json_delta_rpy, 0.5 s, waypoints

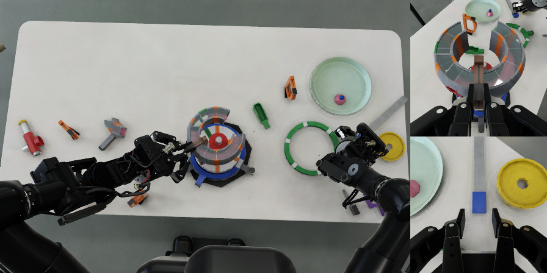R 437 -411 49, 43 -45 -78, -73 -69 0, 41. L 342 79 275, 43 -63 -65, -83 -55 -1, 13. Camera 140 29 1358, 21 1 -98, 5 -100 0

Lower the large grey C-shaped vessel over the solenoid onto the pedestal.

{"right": {"position": {"x": -0.1, "y": -0.8, "z": -4.4}, "rotation": {"roll": -0.2, "pitch": 0.3, "yaw": -0.2}}, "left": {"position": {"x": -4.0, "y": -1.9, "z": -46.3}, "rotation": {"roll": -0.3, "pitch": 0.5, "yaw": -0.1}, "grip": 0.00}}
